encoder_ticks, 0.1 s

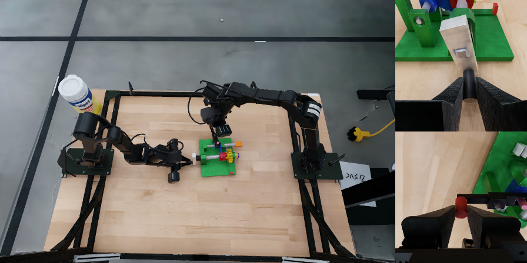R joints -24 118 94 -51 -13 -43, 155 -37 97, -11 32 -94, -94 -33 0, 16. L joints -1 108 26 51 -8 -3, 1 66 29, 8 -85 -53, -100 -9 -1, 13. Camera -290 17 1021, 41 1 -91, 1 -100 0
1770,3390,3114,1471,1897,1562,16,2032,3281,2341,2623,1961,2013,13

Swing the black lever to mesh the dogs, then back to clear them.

1770,3380,3099,1482,1904,1590,12,2003,3258,2350,2591,1944,1995,8
